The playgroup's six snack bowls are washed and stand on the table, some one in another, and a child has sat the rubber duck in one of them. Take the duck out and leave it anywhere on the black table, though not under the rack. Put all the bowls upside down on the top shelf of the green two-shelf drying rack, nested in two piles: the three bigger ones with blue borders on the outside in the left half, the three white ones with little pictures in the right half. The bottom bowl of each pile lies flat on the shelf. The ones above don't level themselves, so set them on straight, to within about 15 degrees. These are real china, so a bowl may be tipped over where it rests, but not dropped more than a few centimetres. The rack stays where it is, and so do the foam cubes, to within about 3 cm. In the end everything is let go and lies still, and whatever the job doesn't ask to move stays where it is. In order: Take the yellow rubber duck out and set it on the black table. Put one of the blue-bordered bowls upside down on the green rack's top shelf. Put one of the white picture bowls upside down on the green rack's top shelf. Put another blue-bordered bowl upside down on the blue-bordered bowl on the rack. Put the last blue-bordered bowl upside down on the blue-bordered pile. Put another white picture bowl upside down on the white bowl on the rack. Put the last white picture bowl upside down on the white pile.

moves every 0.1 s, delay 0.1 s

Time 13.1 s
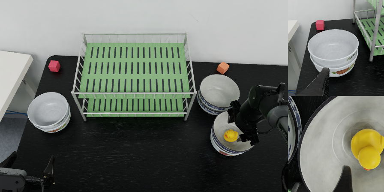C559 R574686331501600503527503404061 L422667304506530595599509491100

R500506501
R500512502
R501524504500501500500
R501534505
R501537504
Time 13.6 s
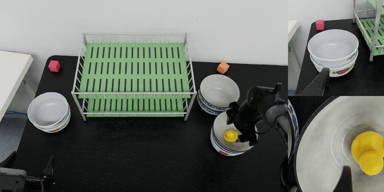C559 R574692331501600501527501404061 L422667304506530595599509491100

R500534503
R500526502
R500519501
R500511501
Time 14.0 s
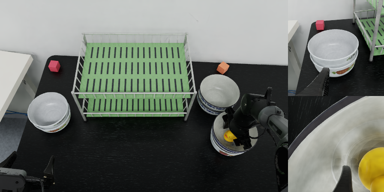C559 R574701332501600501527501404061 L422667304506530595599509491100

R500506500
R500504500
R500503499
R500503499501501500475
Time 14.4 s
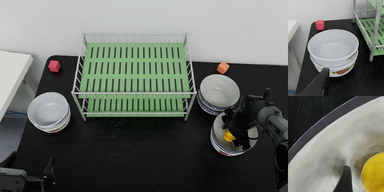C559 R574702332501600502526501404061 L422667304506530595599509491100

R500503499501501500475
R500502499501501500488
R500501500500500500495
R500501500500500500495
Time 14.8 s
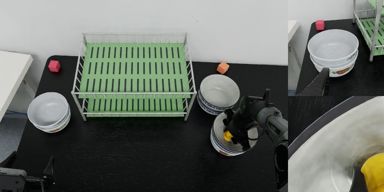C559 R574702332501600502526502404041 L422667304506530595599509491100

hold
R500494500500500500506
R500486500
R500468500
R500451501
R494444499501498500500
R487446495500496500500
R474462490500490500500
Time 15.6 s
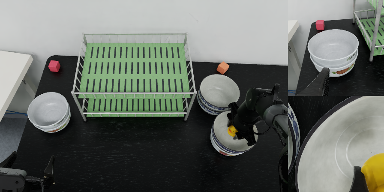C559 R574690332501600503527503404041 L422667304506530595599509491100

R464475487500486500500
R463485487500486500500
R462491484499485499500
R461494482499484499500
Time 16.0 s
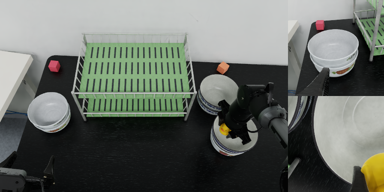C559 R562683329499600504542504409041 L422667304506530595599509491100

R461494481499483499500
R461494482500483499500
R461494483500483499500
R461494483500483499500
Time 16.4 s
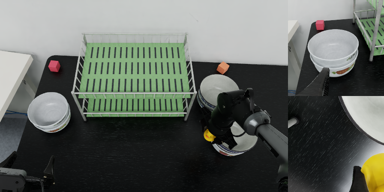C559 R550683324499600503556503418041 L422667304506530595599509491100

R461498484501483499500
R461501483501483499500
R470502487501487499500
R480515493501491499500
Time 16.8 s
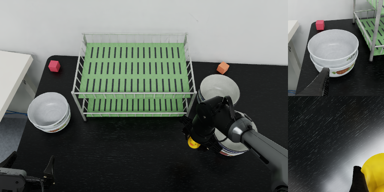C559 R537684319499600502571502430041 L422667304506530595599509491100

R488529496500494499500
R492528498500496499500
R495530500501497499500
R497533501
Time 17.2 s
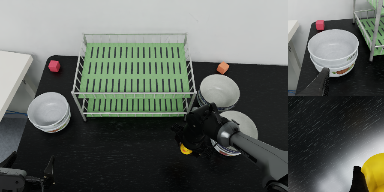C559 R533692317499600501575502434041 L422667304506530595599509491100

R498533501
R499536501
R499538502
R499526502
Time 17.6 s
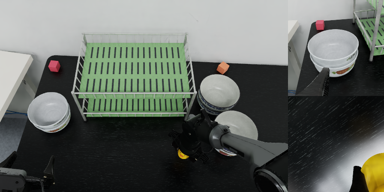C559 R532706316499600502576502435041 L422667304506530595599509491100

R499520502
R500518502
R500516502
R501511502
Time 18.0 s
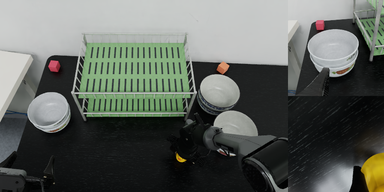C559 R532713316499600502576502435041 L422667304506530595599509491100

R501502502500500499525
R501496502500500499525
R501483501500500499514
R500470502
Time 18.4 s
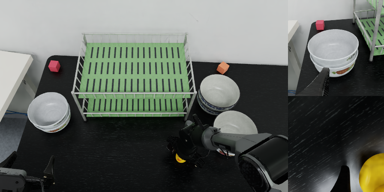C559 R532714316499600502576502435064 L422667304506530595599509491100

R500461502
R500459502
R500471501
R499483500
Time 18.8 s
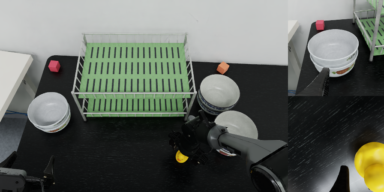C559 R533704317500600503575502434065 L422667304506530595599509491100

R498490500
R497492501
R497492501
R497492502
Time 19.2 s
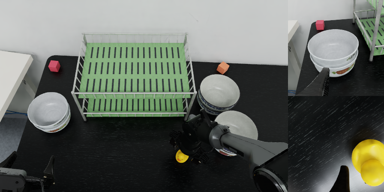C559 R533703317500600502575502434065 L422667304506530595599509491100

R498494501
R499496501
hold
hold
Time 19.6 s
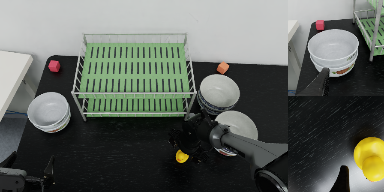C559 R532701317500600503576502435065 L422667304506530595599509491100

hold
hold
R506494499501499500500
R513488498503499500500
R530476494505497499475
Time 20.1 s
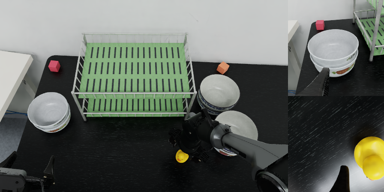C559 R532700317499600504576503435065 L422667304506530595599509491100

R546469489507495497475
R557466486509494495488
R561466485511493494500
R557474489511494494500
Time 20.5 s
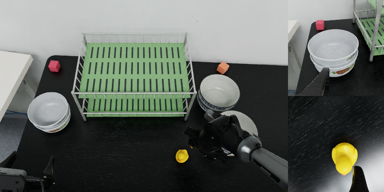C559 R548686314500599517578510439041 L422667304506530595599509491100

R551481493510494494500
R546486496509495494500
R533492498506496496500
R533495501507496495500
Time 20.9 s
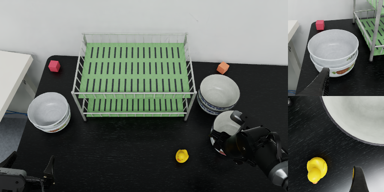C559 R563679312504596527581513443041 L422667304506530595599509491100

R537497505508496494500
R541497508511496494500
R540500514512496493500
R535503517512496493500
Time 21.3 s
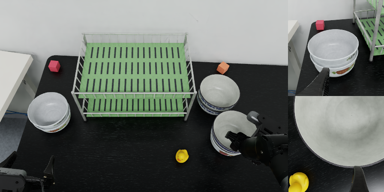C559 R575678314509593536584513447041 L422667304506530595599509491100

R530505517511496494500
R525506515509497495500
R518507510506498496500
R514508509505498497500
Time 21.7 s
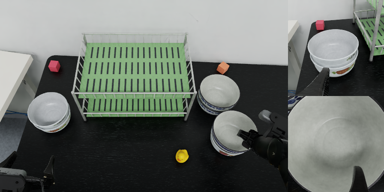C559 R583678318512588547586514451041 L422667304506530595599509491100

R513509508504499497500
R512510507503499497500
R511509506503500497500
R510509506502500497500
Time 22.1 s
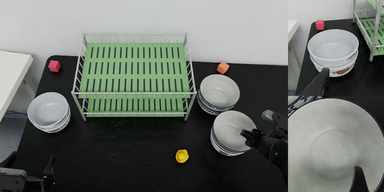C559 R586680320514586550587514452041 L422667304506530595599509491100

R510508506502500497500
R510508506502500497500
R509508504
R506507502
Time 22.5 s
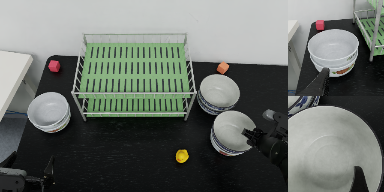C559 R589681322516584552588512453041 L422667304506530595599509491100

R505506501
R504506500
R503505500
R503505500
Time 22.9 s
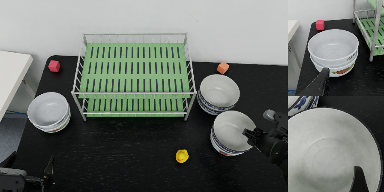C559 R589681322516584552588512453041 L422667304506530595599509491100

R503506501
R503504501
R502502500
hold
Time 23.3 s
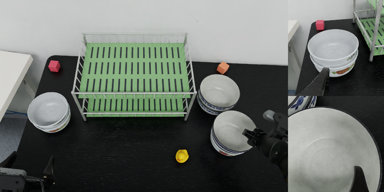C559 R590682322517584552587512453041 L422667304506530595599509491100

hold
hold
hold
R501505502 L504496500499502499500
R502510504 L508492501498504498500
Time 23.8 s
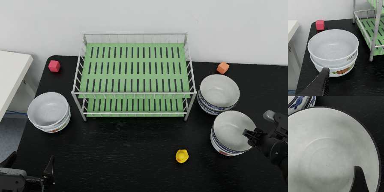C559 R590683322517584552588512453041 L422667304507530595599509490100

R503518506501502500489 L518483502496509497500
R504524507501503500489 L526475503494512495500
R503523506501503500495 L532470504493514494500
R501519504 L535469505492515494500
